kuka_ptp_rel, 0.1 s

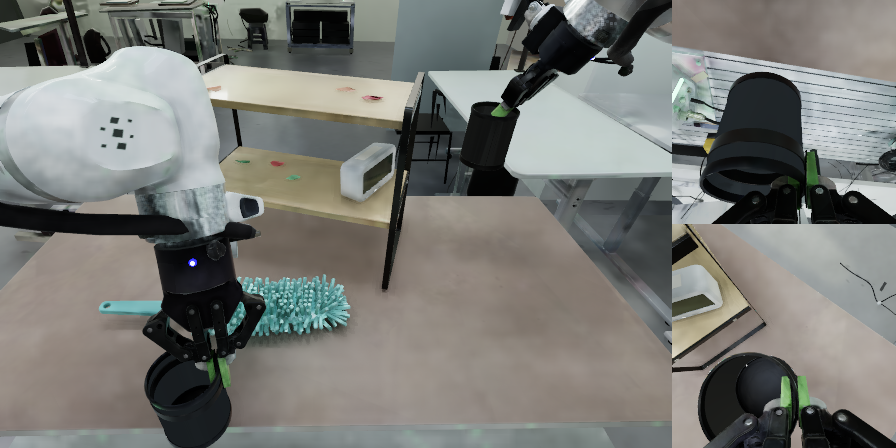R joints 19 -17 -16 -123 18 129 -44, 565 -327 447, 37 32 -87, 65 -76 0, 7. L joints -27 -29 -17 -147 -30 103 -42, 167 112 277, -41 -11 -90, 26 -97 0, 7. Camera -74 -9 674, 80 -3 -60, -3 -100 2

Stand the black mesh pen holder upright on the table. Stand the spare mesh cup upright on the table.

R: PTP_REL {A1 -0.01, A2 0.32, A3 -0.21, A4 -0.67, A5 0.45, A6 0.82, A7 -0.75}
R: GRIP(0.1)
L: PTP_REL {A1 0.46, A2 0.21, A3 0.68, A4 0.41, A5 0.54, A6 -0.55, A7 0.52}
L: GRIP(0.0)
